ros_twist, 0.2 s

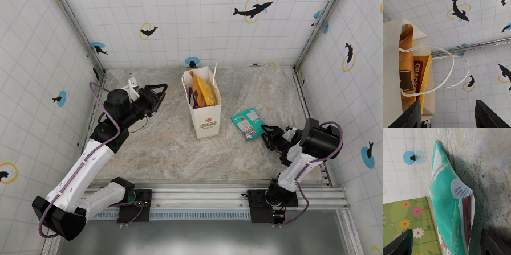R 313 -314 33, 80 50 -33, -29 -17 -94, 53. L 298 122 364, 77 -62 -16, -4 -29 96, 44. Camera -174 0 943, 49 3 -87, 1 -100 -3

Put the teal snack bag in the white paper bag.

right_twist: {linear: {x: 0.023, y: 0.012, z: -0.001}, angular: {x: 0.00, y: 0.00, z: 0.00}}
right_gripper: {position: 0.054}
left_twist: {linear: {x: 0.000, y: 0.000, z: 0.000}, angular: {x: 0.00, y: 0.00, z: 0.00}}
left_gripper: {position: 0.044}
